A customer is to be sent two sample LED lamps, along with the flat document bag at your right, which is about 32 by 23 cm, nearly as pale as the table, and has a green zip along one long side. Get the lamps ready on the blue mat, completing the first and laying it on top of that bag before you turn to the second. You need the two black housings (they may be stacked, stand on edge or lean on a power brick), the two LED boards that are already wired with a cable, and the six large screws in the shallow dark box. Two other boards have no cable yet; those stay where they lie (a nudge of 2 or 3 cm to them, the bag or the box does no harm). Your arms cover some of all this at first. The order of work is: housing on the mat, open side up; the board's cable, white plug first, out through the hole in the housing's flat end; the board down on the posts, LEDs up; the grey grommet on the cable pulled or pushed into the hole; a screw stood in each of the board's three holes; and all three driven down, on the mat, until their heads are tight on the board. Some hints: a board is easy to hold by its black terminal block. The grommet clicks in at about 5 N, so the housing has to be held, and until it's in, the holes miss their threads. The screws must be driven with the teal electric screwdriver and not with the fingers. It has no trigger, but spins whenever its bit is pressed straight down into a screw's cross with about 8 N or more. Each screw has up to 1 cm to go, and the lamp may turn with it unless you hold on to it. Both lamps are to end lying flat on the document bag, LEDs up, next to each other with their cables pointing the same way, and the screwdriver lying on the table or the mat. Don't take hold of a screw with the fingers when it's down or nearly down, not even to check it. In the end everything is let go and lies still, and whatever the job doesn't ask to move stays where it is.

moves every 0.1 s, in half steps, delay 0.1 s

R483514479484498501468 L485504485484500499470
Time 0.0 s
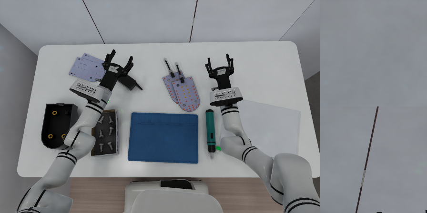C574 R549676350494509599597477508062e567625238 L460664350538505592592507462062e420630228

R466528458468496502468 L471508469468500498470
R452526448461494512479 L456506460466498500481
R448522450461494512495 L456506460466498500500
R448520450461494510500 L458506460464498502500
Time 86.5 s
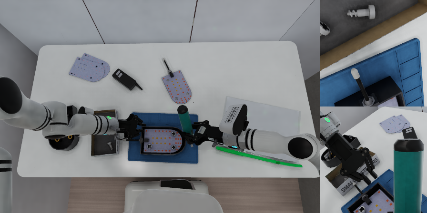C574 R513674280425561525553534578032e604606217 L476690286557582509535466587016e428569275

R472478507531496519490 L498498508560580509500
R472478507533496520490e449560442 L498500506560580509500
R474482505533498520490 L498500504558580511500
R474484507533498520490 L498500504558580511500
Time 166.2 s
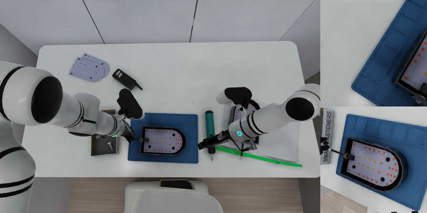C574 R527671265453587484584550520022e603577245 L466688282516598508553498415015e455553271

L538492504515498481500
L558490501521502471500
L562494491519502469500
L561496489517500469500
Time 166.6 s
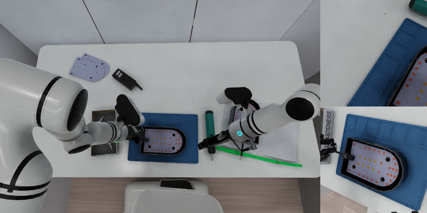C574 R527671265453587484584550520022e603577245 L476686283533592520553499416015e460558270

L560496491520500467500e475566519
L558498491520500467500e463574518
L560500493516496467500
L560502495518498467500
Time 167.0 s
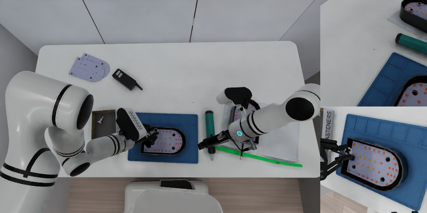C574 R527671265453587484584550520022e603577245 L489684282553578532552500415015e457572273

L560504495519500469500
L536506494511498480500
L528510495507498484500e474552493
L530512501511500484500e470556491
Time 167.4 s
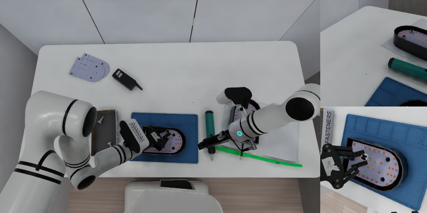C574 R527671265453587484584550520022e603577245 L500685281566563540552500415015e453587272

L530512499511498482500
L526510497509498486500
L516506497504500492500
L506508498e480514497
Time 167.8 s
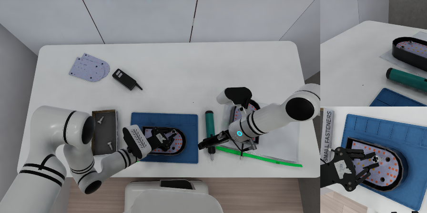C574 R527671265453587484584550520022e603577245 L505687281571554545553500415015e449597270

L502512502e476512499
L498514504
L500512504
L502512500
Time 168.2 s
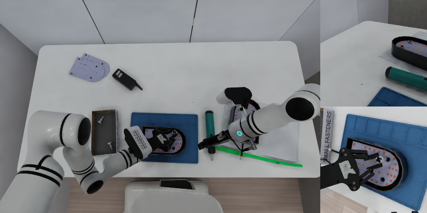C574 R527671265453587484584550520022e603577245 L505690281572553545553500415015e446599269

L502514498500500498500
L502508498e482512495
Le482506499
L498498506
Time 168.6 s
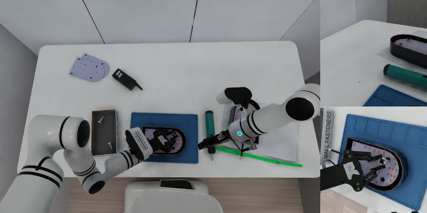C574 R527671265453587484584550520022e603577245 L506692280572553544553499415015e445602268

L498498504
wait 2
L496500502
L492500500
L492504500
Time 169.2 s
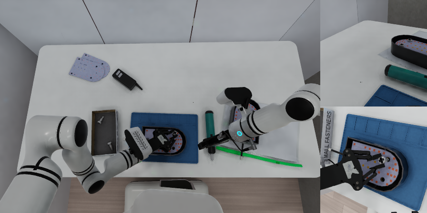C574 R527671265453587484584550520022e603577245 L505692281572553545553499415015e444602268

L496508500
L500512500e482512495
L502514496e480512493
L496512502
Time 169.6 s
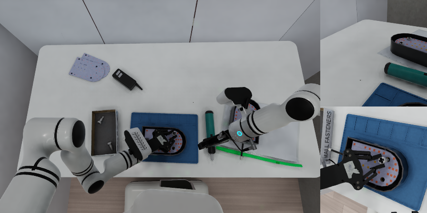C574 R527671265453587484584550520022e603577245 L505694281573553544553499415015e442603267

L498510502
L500512500
L502514498
L500512498
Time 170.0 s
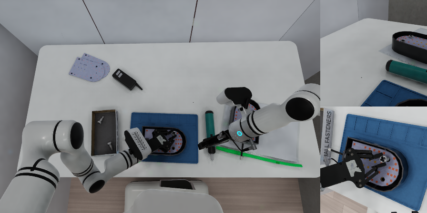C574 R527671265453587484584550520022e603577245 L505695281573552545553500415015e441605266

L498510498e486508495
L496510498e486504497
L496504502
L496504500
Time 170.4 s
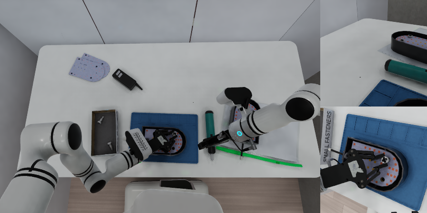C574 R527671265453587484584550520022e603577245 L506696281573552545553499415015e439606266

L496504500
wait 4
L500500500500500500514
L500500500500500500508
hold
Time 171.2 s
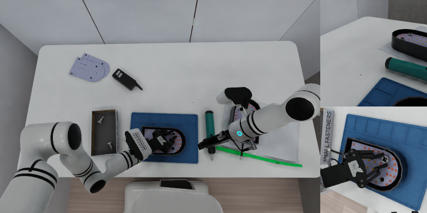C574 R527671265453587484584550520022e603577245 L505697281572553545553499415021e439606266

hold
hold
hold
L478484489498500498500
L455468476494500498500
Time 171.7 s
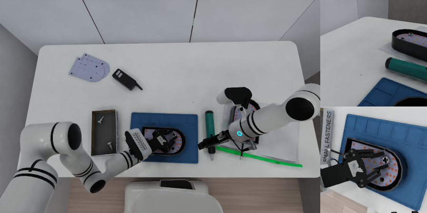C574 R527671265453587484584550520022e603577245 L504696280573552545553499415023e438605266

L443470481480496501500
L444472493466492500500
L450474502464490500500
L450480504466490502500e463430520
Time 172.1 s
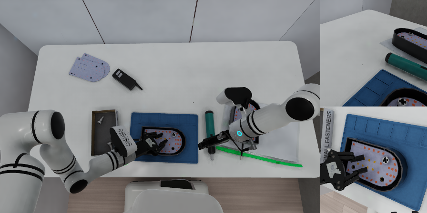C574 R527671265453587484584550520022e603577245 L494691277572559537556483419023e432596270

L454486502466490502500e465434514
L452488508466488502500
L452488506466488504500
L452490506468488506500
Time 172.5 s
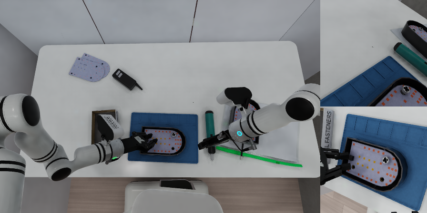C574 R527671265453587484584550520022e603577245 L484688276568568526563462432023e427583273

L454490506468488506500
L454492506468488506500
L452494508470488509500
L452494508472488509500
